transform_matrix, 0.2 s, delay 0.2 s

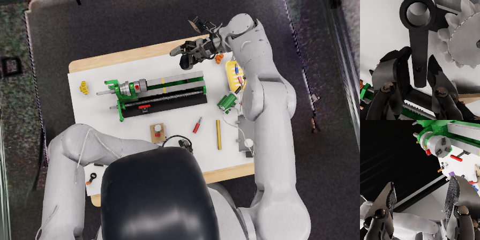R 529 -117 226, 0 89 -45, -32 -43 -84, 61. L 234 -84 34, 22 -31 -92, -17 92 -35, 17. Camera 155 -49 1361, 14 -3 -99, -20 -98 0
right matrix: 0.946 -0.323 -0.003 0.529 -0.143 -0.428 0.892 -0.117 -0.289 -0.844 -0.452 0.226; gripper: 0.061
left matrix: -0.961 -0.170 0.220 0.234 -0.234 0.921 -0.311 -0.084 -0.150 -0.350 -0.925 0.034; gripper: 0.017

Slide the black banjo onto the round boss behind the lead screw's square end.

right matrix: 0.946 -0.323 -0.003 0.529 -0.143 -0.428 0.892 -0.118 -0.289 -0.844 -0.451 0.226
left matrix: -0.960 -0.170 0.223 0.236 -0.236 0.920 -0.314 -0.085 -0.152 -0.354 -0.923 0.062; gripper: 0.000
